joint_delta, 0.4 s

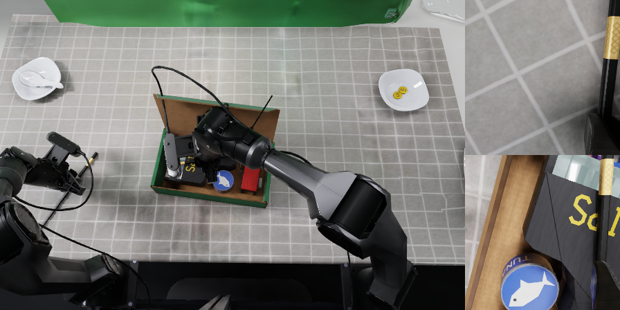R joints 54 118 -101 0 63 -47, 269 87 100, 12 20 -97, 97 19 16, 16. L joints 34 92 -42 -17 41 77, 232 418 14, 15 -9 -98, -49 -87 1, 6. Camera 2 2 856, 34 2 -94, 2 -100 -2

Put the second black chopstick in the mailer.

R501489502500504501499 L500492492509514495494
